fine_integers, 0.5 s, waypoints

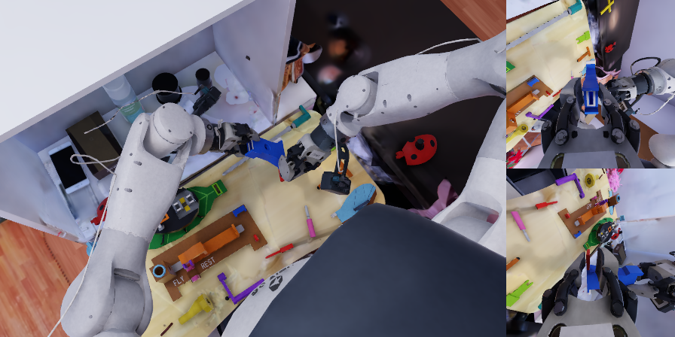R 312 -179 229, -4 77 -64, 44 59 68, 18. L 418 -156 262, -20 -69 -70, -19 -67 72, 26. Camera 131 39 1150, 25 -17 -95, -57 -82 0
31194,-17940,22898,-5689,-25930,-11979,1770,41750,-15616,26220,23242,-3253,-1461,2608

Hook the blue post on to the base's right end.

31393,-21088,25286,-5745,-25954,-11911,1890,41750,-15616,26220,23242,-3253,-1461,0
